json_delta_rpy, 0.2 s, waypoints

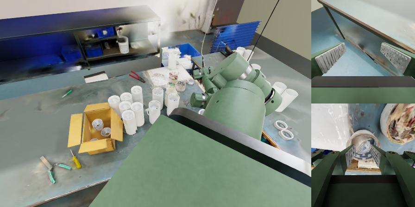R 147 -970 43, -17 -27 -95, 86 -51 0, 42. L 605 418 106, 72 0 -69, 1 -100 1, 85. Base. Head -58 48. Camera 85 -54 904, 36 -57 -74, -84 -54 0

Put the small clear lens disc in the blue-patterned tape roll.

{"right": {"position": {"x": 4.5, "y": 10.9, "z": 34.2}, "rotation": {"roll": 0.1, "pitch": 0.1, "yaw": 0.0}, "grip": 0.48}, "head": {"pan": 0.1, "tilt": -0.1}}
